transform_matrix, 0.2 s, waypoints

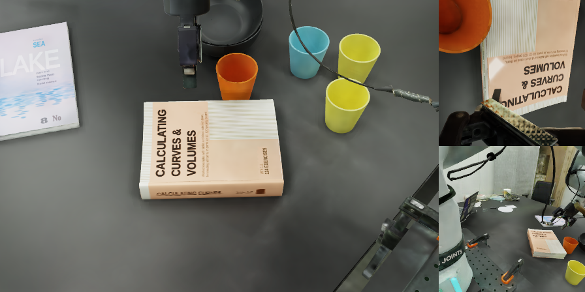R 627 -29 132, -35 34 -87, -63 60 49, 88. Camera 152 389 823, 40 -42 -81, -72 -70 0
matrix: -0.690 -0.633 -0.351 0.627 -0.724 0.602 0.336 -0.029 -0.002 0.486 -0.874 0.132; gripper: 0.088

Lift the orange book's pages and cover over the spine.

matrix: -0.693 -0.631 -0.349 0.632 -0.721 0.606 0.336 -0.029 0.000 0.485 -0.875 0.097
